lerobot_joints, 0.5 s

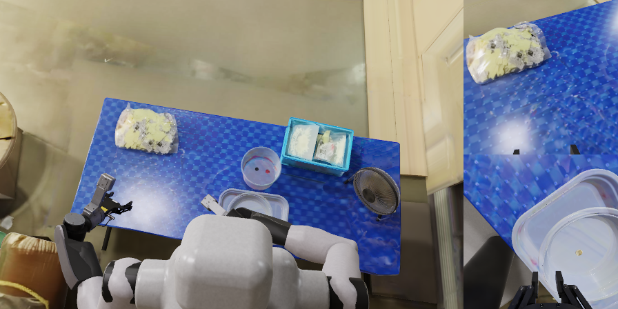R joints 22 17 -80 -90 89 63 -64, 200 -1 111, 4 -3 -100, 76 -65 5, 23. L joints 31 18 -33 -94 14 19 -57, 269 421 174, 53 -22 -82, -41 -91 -1, 70. Camera 16 5 1548, 31 2 -95, 7 -100 0
{"right_j1.pos": 22.0, "right_j2.pos": 16.7, "right_j3.pos": -80.0, "right_j4.pos": -89.7, "right_j5.pos": 88.7, "right_j6.pos": 63.1, "right_j7.pos": -64.1, "right_grip.pos": 33, "left_j1.pos": 31.3, "left_j2.pos": 17.9, "left_j3.pos": -32.6, "left_j4.pos": -94.4, "left_j5.pos": 13.7, "left_j6.pos": 18.6, "left_j7.pos": -56.9, "left_grip.pos": 100}

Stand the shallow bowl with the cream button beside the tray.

{"right_j1.pos": 28.0, "right_j2.pos": 15.2, "right_j3.pos": -89.2, "right_j4.pos": -82.8, "right_j5.pos": 87.0, "right_j6.pos": 55.9, "right_j7.pos": -55.2, "right_grip.pos": 32, "left_j1.pos": 31.3, "left_j2.pos": 17.9, "left_j3.pos": -32.6, "left_j4.pos": -94.4, "left_j5.pos": 13.7, "left_j6.pos": 18.6, "left_j7.pos": -56.9, "left_grip.pos": 100}
